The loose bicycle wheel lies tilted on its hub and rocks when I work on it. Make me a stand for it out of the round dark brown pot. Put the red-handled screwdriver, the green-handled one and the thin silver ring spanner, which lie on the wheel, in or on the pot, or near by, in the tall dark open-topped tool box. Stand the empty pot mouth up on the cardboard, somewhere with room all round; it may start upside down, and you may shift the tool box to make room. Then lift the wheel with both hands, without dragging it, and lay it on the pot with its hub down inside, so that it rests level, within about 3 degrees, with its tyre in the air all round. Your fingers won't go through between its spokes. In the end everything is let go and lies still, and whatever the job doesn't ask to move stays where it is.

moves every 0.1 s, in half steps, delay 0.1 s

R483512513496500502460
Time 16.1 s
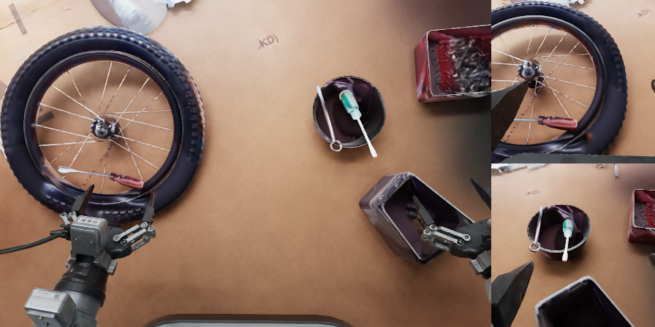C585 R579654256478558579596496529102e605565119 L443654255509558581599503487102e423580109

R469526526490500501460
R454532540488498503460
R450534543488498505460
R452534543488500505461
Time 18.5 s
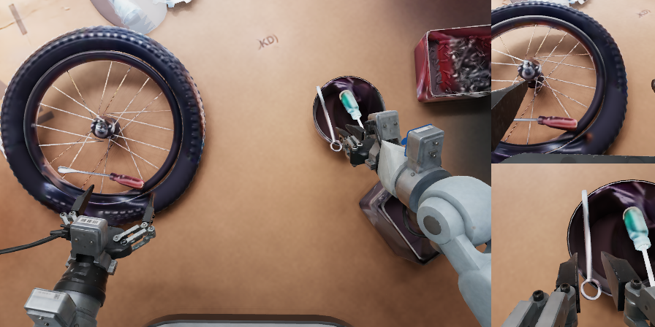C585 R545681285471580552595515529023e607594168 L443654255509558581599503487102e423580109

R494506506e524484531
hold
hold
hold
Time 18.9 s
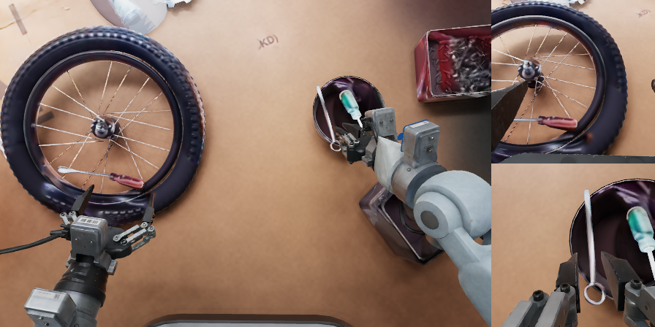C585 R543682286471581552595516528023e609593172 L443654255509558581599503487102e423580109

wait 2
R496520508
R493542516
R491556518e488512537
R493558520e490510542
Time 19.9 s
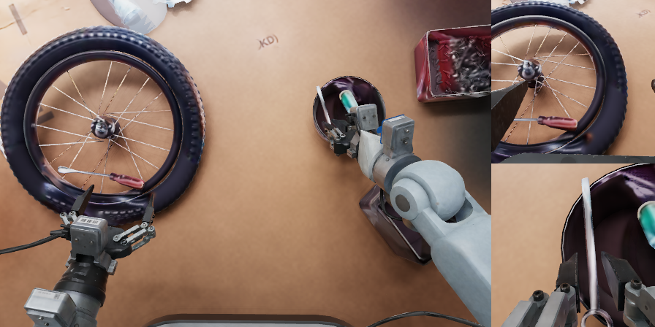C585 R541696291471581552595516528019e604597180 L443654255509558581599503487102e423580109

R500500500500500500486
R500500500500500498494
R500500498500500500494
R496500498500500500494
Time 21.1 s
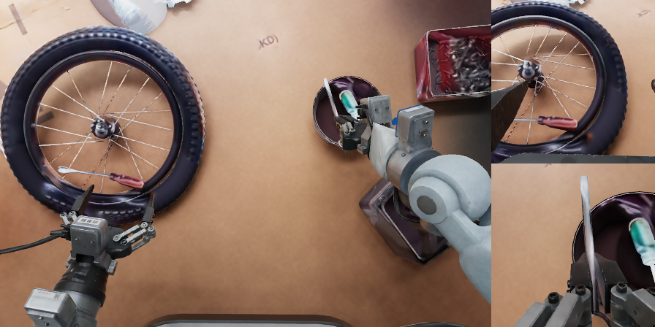C585 R541679291472581551595516527008e612590181 L443654255509558581599503487102e423580109

hold
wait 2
R502498498500498500493e502498498
R504492502504494500493e506494496
R510482509508490498493e510490493
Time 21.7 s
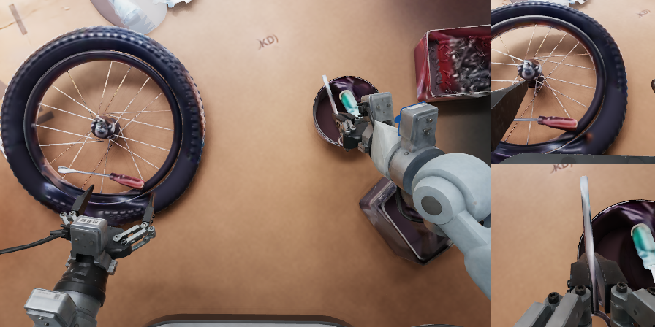C585 R541677291470581551594516529008e613589180 L443654255509558581599503487102e423580109

R511472513514486497493e515486491
R511466511516482495493e517482487
R512462503516476493493e521478485
R512458499519468491493e523474483
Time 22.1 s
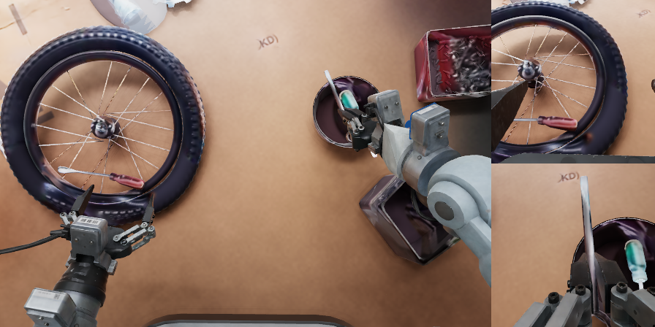C585 R543672292466577555590510541008e616586178 L443654255509558581599503487102e423580109

R513460491519464489493e525472481
R515466477515460487493e525468481
R516472463511456483493e527464481
R525478453509452478493e527462483
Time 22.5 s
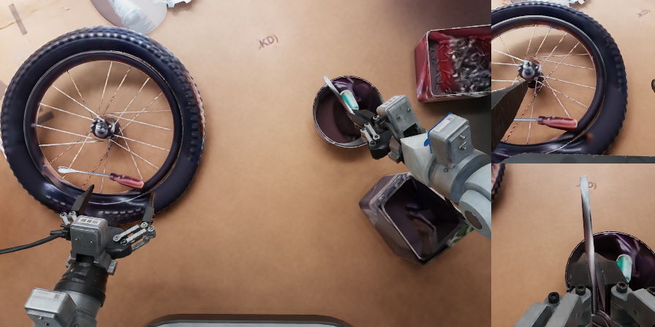C585 R545665288458574552575496565008e621580175 L443654255509558581599503487102e423580109

R531486442505450474493e527460483
R544496432500450470493e525460483
R554500425496450468493e525458485
R570504422492452466493e523458487
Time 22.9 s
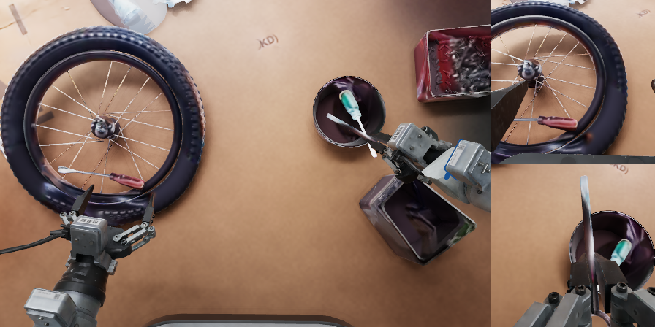C585 R553664275457582537545483588008e626572172 L443654255509558581599503487102e423580109

R584506422490456463493e523458489
R594504425488460461493e521460491
R600502429486464461493e518462495
R599496439484468463493e514466499
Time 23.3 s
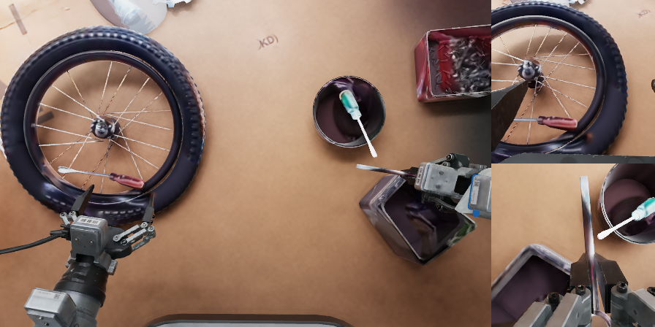C585 R572666258473594518510484598008e630564170 L443654255509558581599503487102e423580109

R597490449486472465493e512470501
R588484459488478467493e510474499
R574484466489484473493e508478498
R553486479493488482493e506484500
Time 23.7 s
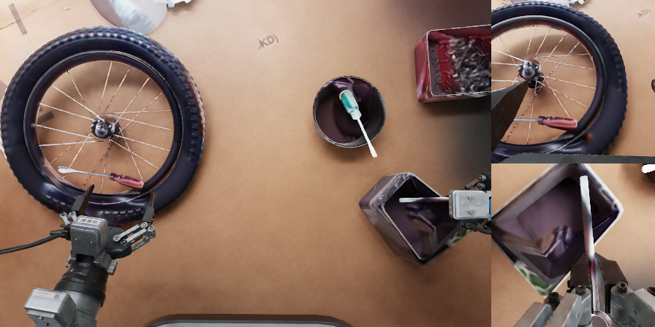C585 R591664248495600505489495599008e632558169 L443654255509558581599503487102e423580109

R533490490497494490493e504490500
R512496497e502496500
R504498500
hold
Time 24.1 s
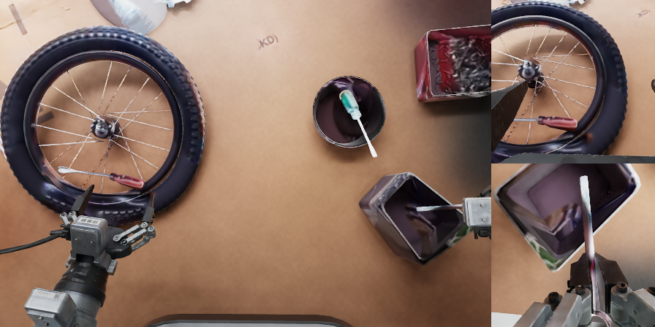C585 R597663245501600502486498599008e633557169 L443654255509558581599503487102e423580109

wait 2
R494520500500498494493
R486542497501498490493
R472562491501500490493
R474568493501500486493
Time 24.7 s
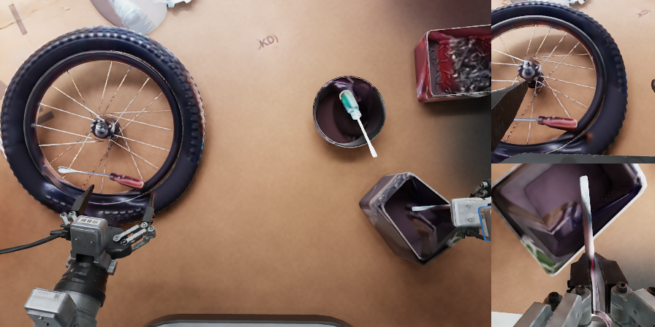C585 R596668245506600503485498599008e631562170 L443654255509558581599503487102e423580109

R476552493501500490493
R474552493501500490493e479540515
R480560497503500486493e471550516
R478546493500500492493
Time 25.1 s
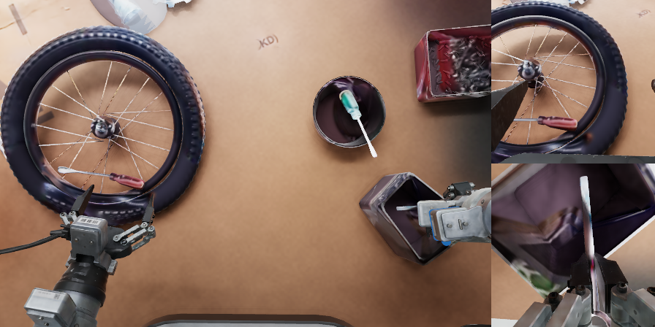C585 R592680245516599505484498599008e626572172 L443654255509558581599503487102e423580109

R480542493498500494493
R486548501501500488493
R482550493500500494493
R492538494
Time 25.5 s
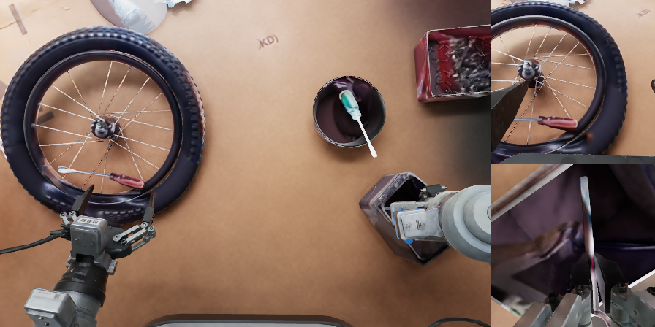C585 R588689244522597506484498599008e621580174 L443654255509558581599503487102e423580109

R504518500500502498515e486518493
R500508498498500498514e488514493
R498502498498500500512
hold
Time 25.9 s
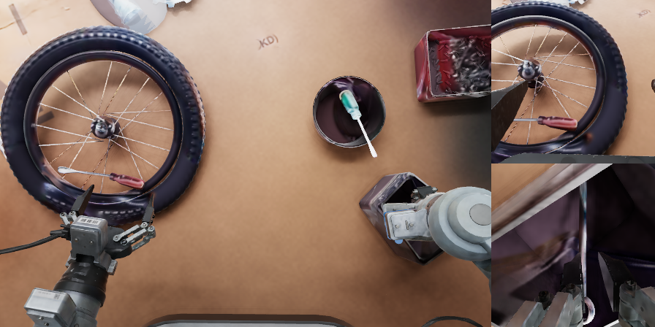C585 R587692244523597505484499599019e618584173 L443654255509558581599503487102e423580109

hold
hold
hold
R498482500
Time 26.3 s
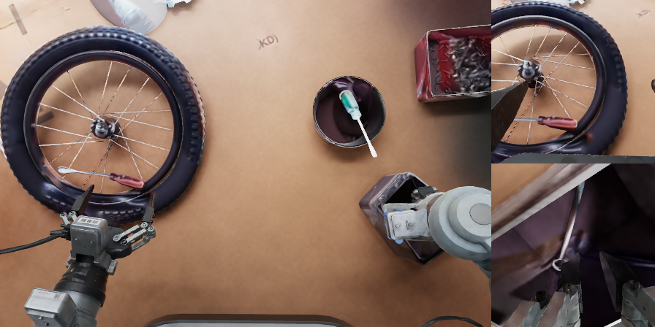C585 R588693243523597505484499599021e618583173 L443654255509558581599503487102e423580109

R496464502
R498438504502500500510
R496424504502500502510
R500418506502500500507
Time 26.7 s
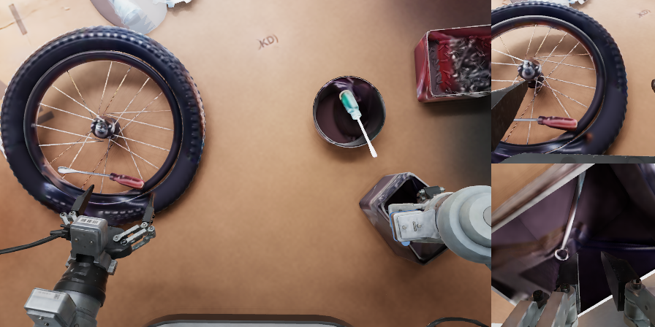C585 R588684243523597505484499599026e621580173 L443654255509558581599503487102e423580109

R504422506
R504440506
R504456508
R500478502
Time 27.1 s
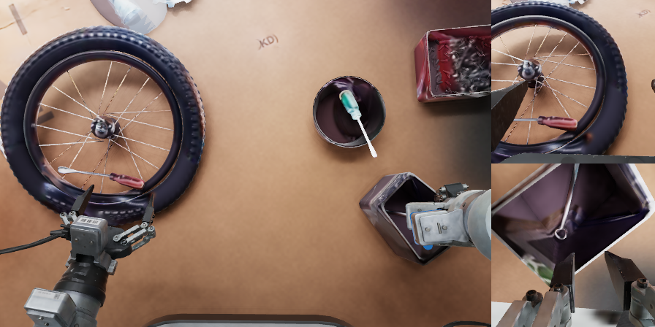C585 R589671244523597505484499599030e625574174 L443654255509558581599503487102e423580109

R498492502
hold
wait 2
R494500500500500502500e500498500
R486506503502500506500e500500500
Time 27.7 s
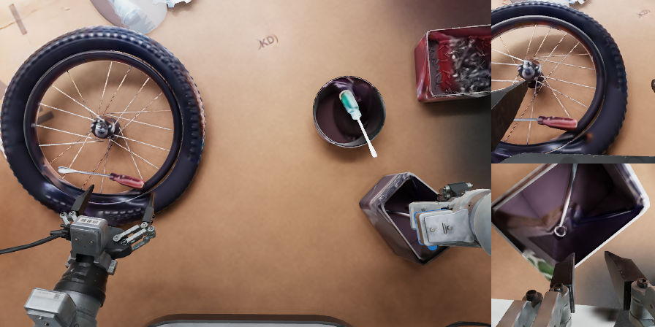C585 R589669245523597505484498599030e626573174 L443654255509558581599503487102e423580109

R472512508503502510500e500502502
R459518512503502516500e498504504
R445520517505502520500e496506506
R439522523507504522500e496506508
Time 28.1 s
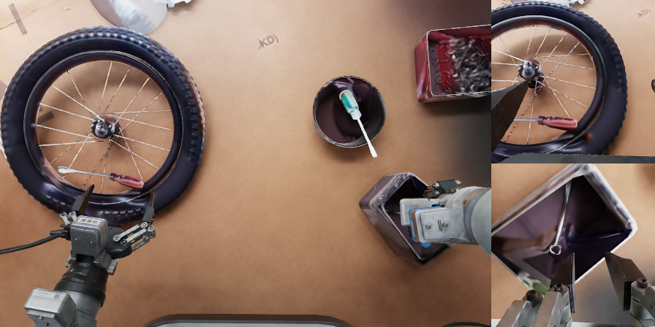C585 R581671247514599508486494599030e626573175 L443654255509558581599503487102e423580109

R426522526507508526500e495508510
R422520532508512530500e495508510
R418516540510514533500e495508510
R420512542512516531500e493510512
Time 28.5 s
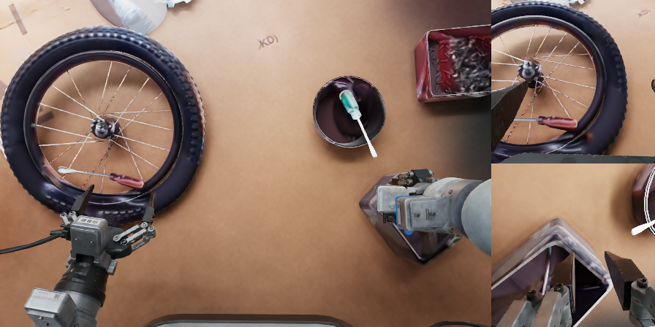C585 R565675253493599513495486599030e625575177 L443654255509558581599503487102e423580109

R419508548512520531500e493510514
R425504552510526533500e493510516
R437500559510530531500e493510516
R451500561510534529500e491510516
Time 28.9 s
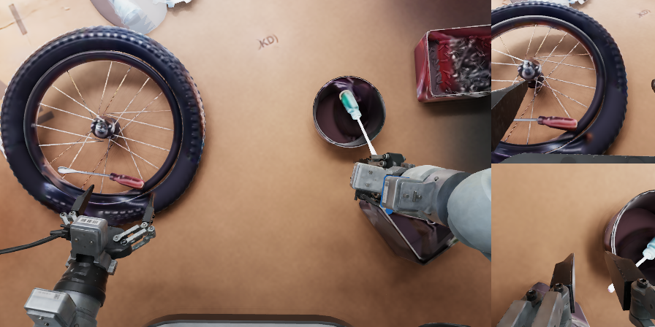C585 R548675264473593525515479596030e623577180 L443654255509558581599503487102e423580109

R461502562509536525500e491510516
R477504563507538522500e491510518
R489504561505540520500e491510518
R505510558503542514500e491508518
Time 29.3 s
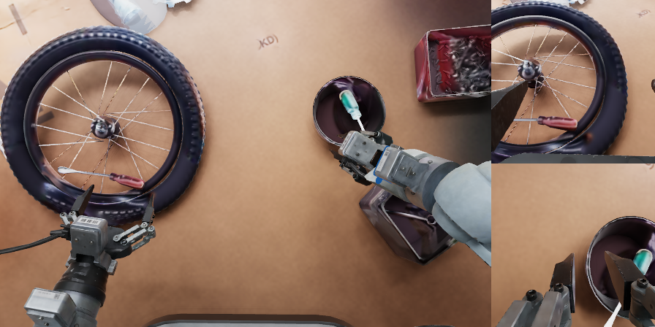C585 R540675277465585539545479587030e621579183 L443654255509558581599503487102e423580109

R515516551501544512500e491510520
R526522541500542508500e491508518
R536526534496540504500e493508518
R541528526494540502500e491506518
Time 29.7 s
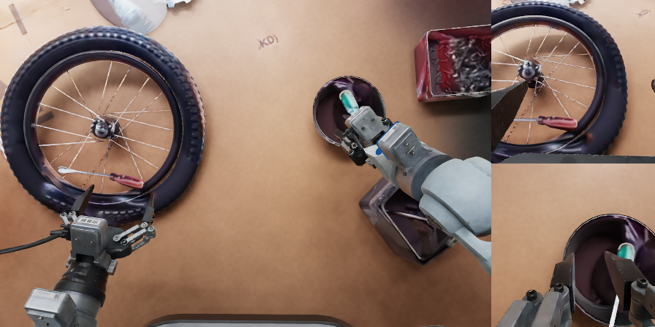C585 R543678288472582550571483568030e620581186 L443654255509558581599503487102e423580109

R545530518494538500500e493506516
R544532506492534498500e493504514
R542532502492530498500e493504514
R540528498492526496500e495504512
